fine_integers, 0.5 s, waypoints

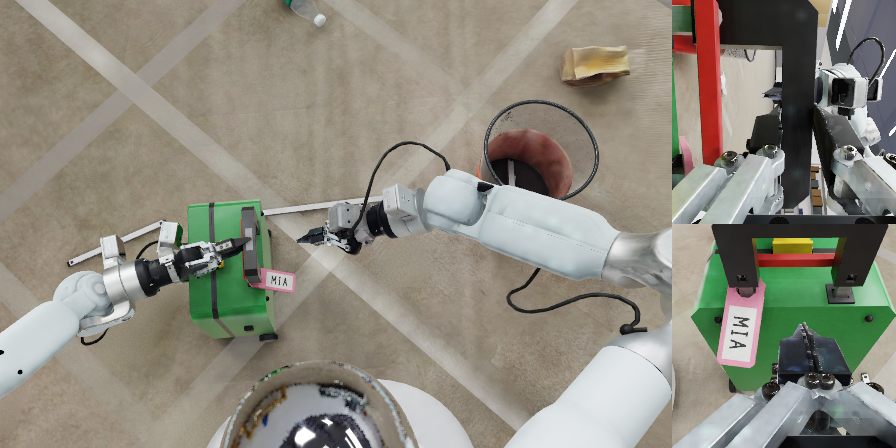R 412 23 360, 2 87 -50, 100 -2 0, 0. L 412 115 384, 24 -97 0, 1 0 100, 19. Camera 99 -10 1425, 30 -3 -95, -10 -99 0
41214,2290,36037,-16008,-15724,-9257,0,41232,11539,38388,15650,1967,1876,1888

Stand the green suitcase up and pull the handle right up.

40975,3131,35980,-15976,-15712,-9239,0,41443,12247,38783,15565,1939,1931,0
